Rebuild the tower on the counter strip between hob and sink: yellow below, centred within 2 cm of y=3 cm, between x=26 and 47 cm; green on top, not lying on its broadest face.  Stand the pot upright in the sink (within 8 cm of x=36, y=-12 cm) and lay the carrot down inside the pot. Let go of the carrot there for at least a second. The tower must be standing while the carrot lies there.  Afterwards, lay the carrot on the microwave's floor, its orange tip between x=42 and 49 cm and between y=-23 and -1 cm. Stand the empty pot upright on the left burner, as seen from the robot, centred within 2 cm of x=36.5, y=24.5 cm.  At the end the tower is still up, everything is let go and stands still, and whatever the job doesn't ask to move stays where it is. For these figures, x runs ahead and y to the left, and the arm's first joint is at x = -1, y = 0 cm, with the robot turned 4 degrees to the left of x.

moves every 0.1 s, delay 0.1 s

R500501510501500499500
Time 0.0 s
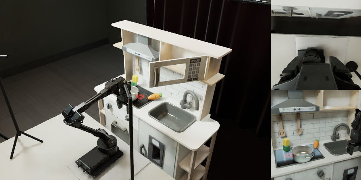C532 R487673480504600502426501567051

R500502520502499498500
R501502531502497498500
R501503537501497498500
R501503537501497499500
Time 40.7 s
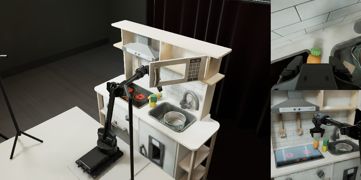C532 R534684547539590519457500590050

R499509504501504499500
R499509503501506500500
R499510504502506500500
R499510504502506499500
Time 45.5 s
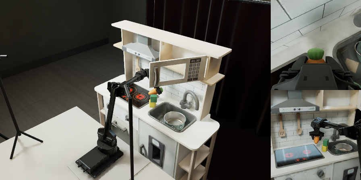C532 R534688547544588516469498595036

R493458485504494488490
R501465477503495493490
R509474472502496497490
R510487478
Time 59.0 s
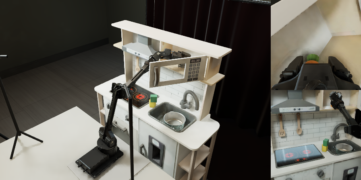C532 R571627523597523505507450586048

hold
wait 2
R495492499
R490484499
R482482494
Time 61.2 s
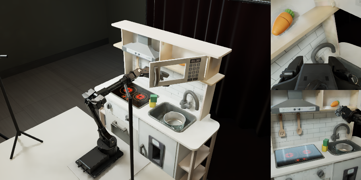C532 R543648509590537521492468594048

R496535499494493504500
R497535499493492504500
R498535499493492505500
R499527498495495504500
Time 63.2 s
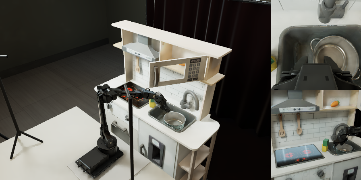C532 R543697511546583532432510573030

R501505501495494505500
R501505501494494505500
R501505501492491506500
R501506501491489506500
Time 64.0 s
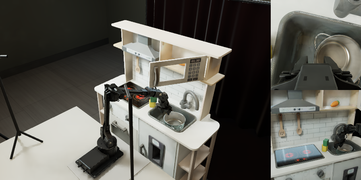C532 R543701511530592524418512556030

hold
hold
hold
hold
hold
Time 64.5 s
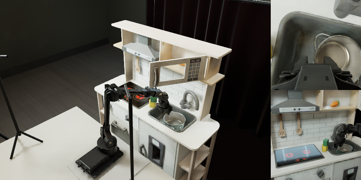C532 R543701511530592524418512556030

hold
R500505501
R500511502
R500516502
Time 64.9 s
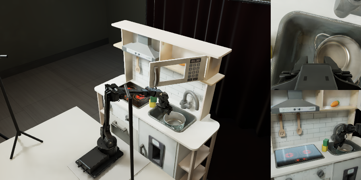C532 R543702511529593524418512556030

R501518502
R500519501
R499520501
R499518501
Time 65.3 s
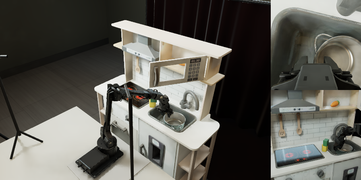C532 R544708512530592524418512556030

R499516501
R499510501500500500470
R499506501500500500470
R499503500500500499483
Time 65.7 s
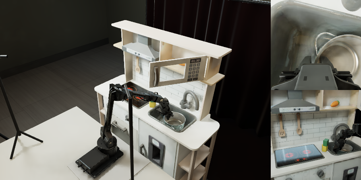C532 R545711512530592523418513556008

R498504500500500500492
R498503500500500500492
R498504500500501500493
R499496499
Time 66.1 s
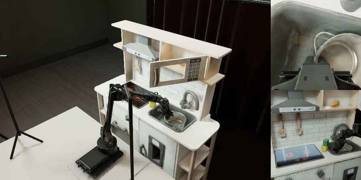C532 R545711512531592524418513556008

R499488499
R499477500
R499467500
R501462501
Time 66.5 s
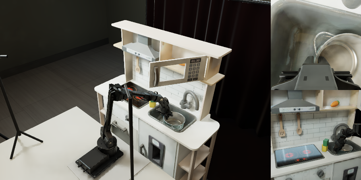C532 R543709511527594521418511556008

R504458502502500497493
R503465502502500498493
R503473502
R502483501
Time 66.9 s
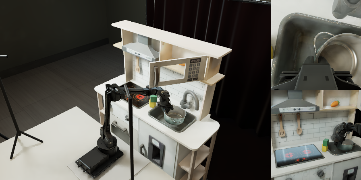C532 R544699511527594522418510556008

R501488502
R501491501
R501491501
R501491501
R501491501
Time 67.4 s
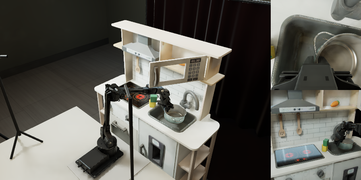C532 R544697511527594522418510556008

R501493501
R501497500
hold
hold
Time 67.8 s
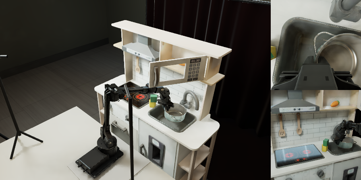C532 R544695511528593523418511556008

hold
R494490498
R489482494500499499493
R479468492
R471459492
R462458500
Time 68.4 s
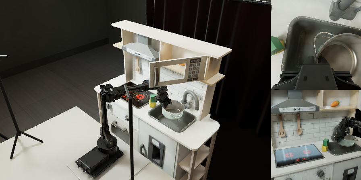C532 R539686509528593523418511556008

R457460509500498499493
R461472518501496499493
R467482522501497498493
R469489523
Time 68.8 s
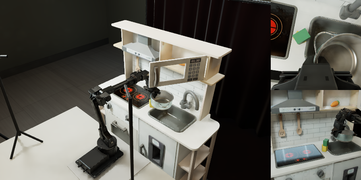C532 R524673512527593524418510556008

R479492516499497499493
R481496519499496499493
R478499523
R473500529
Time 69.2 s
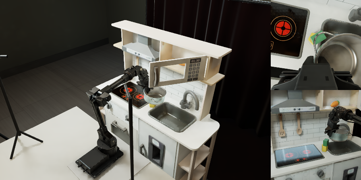C532 R515670519528593524417510556008

R480502521499497500493
R482505521499497500493
R480505525
R476506531498497499493
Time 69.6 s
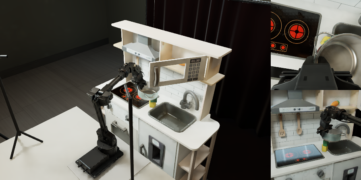C532 R506669528527593526417509555008

R482506523498497499493
R483509523498497500493
R483510527
R479511532
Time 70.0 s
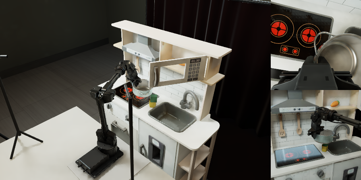C532 R499670537527593526416509554008

R484511522498498500493
R485512522498498500493
R484513527
R482514530498497499493
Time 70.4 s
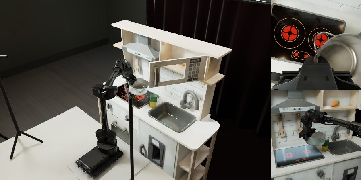C532 R493673547526593526416508554008

R481517531497497499493
R483519532498498499493
R487516523
R487516523
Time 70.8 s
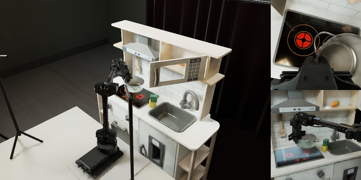C532 R486677558526593526415509552008

R486516527
R485516528498498499493
R485517525497497499493
R487517522497498499493
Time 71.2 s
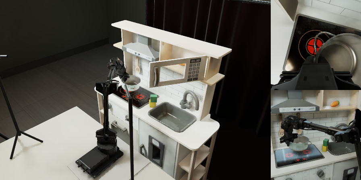C532 R481681568525593527414509551008

R489516520
R490515518
R491514516499498500493
R492515512
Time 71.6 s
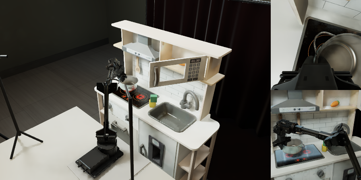C532 R477686576525593526414509550008

R494516510
R495515508
R496515505
R497511503
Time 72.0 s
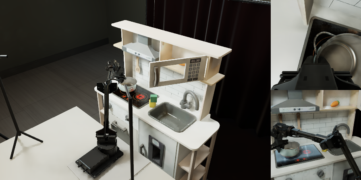C532 R476690578525594524414510550008

R498511502
R499513501
R499511501
R499512501
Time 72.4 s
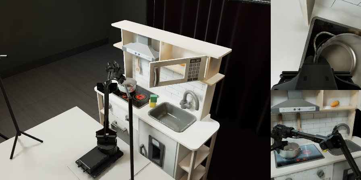C532 R475692579524594525414509550008

R499512501
R499511500
R500510501
R499511501
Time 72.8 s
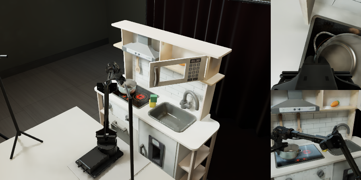C532 R475694579524594525414509550008

R499510500
R499508500
R499508500
R499508500
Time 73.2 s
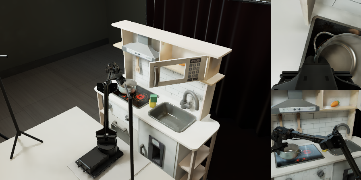C532 R475694579525593526414509550008

R499508500
R499508500
R499505500
R500504500
R500503500
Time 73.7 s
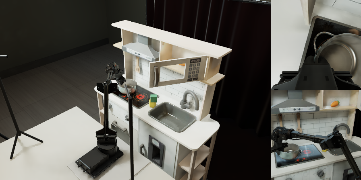C532 R475694579525593527413510549008

R500503500
R501502500
R501502500
hold
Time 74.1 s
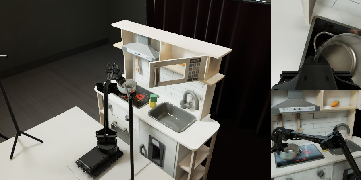C532 R475694579526593527413510549008

hold
R500501500499500500523
R500501500499500500523
R500500500500500500517
R500496500
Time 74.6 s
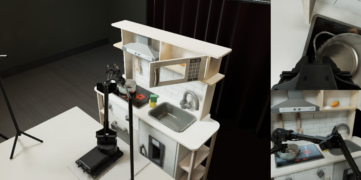C532 R475696579526593525413511549028

R500496500
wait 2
R499489499
R499479499
R498464496
R497453494
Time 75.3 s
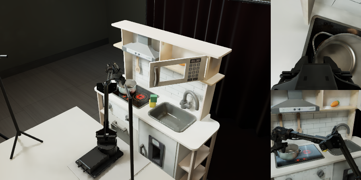C532 R475692579527593524414512550029

R493454484
R490459475
R490466475
R493475480
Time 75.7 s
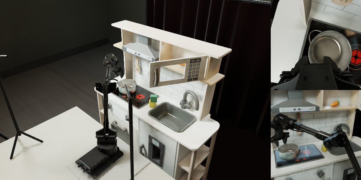C532 R473674572526593527414510550029

R496488488
R498496494
R499499497
R498500498
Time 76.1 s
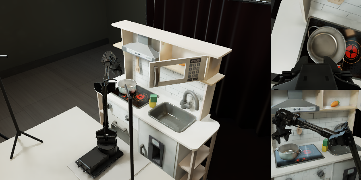C532 R473671570526593527414510550029

R498499498
R498499498
hold
hold
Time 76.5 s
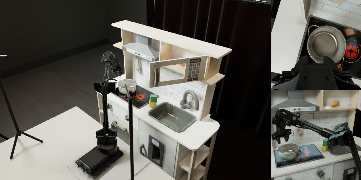C532 R472671569526593526414510549029

hold
hold
hold
hold
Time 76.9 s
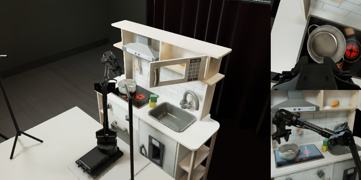C532 R472672569526593526414511549029

hold
hold
hold
hold
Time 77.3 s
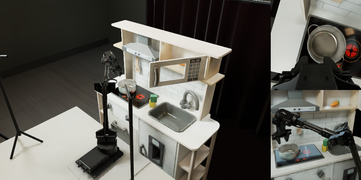C532 R472672569526593526414511549029

hold
hold
hold
hold
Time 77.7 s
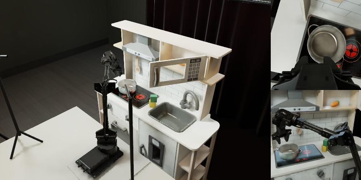C532 R472672569526593526414511549029

hold
hold
hold
hold
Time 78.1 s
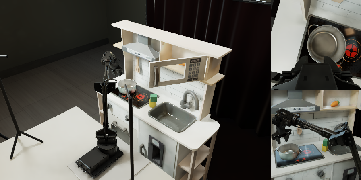C532 R472672569526593526414511549029

done
